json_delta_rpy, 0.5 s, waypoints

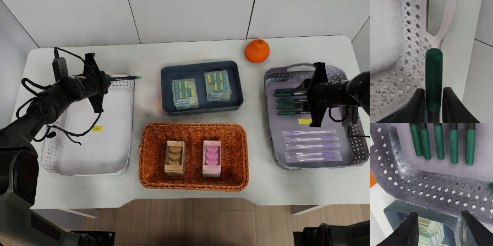R 376 -292 145, 43 27 -86, -90 11 -41, 32. L 463 267 145, 63 -15 -76, 77 1 63, 14. Camera -2 1 864, 40 4 -92, -3 -100 -6

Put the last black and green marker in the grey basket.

{"right": {"position": {"x": -6.0, "y": 162.2, "z": 75.2}, "rotation": {"roll": -1.4, "pitch": -29.9, "yaw": -4.4}, "grip": 0.33}, "left": {"position": {"x": -37.6, "y": -199.0, "z": 40.5}, "rotation": {"roll": 5.2, "pitch": -22.1, "yaw": -9.8}, "grip": 0.00}}
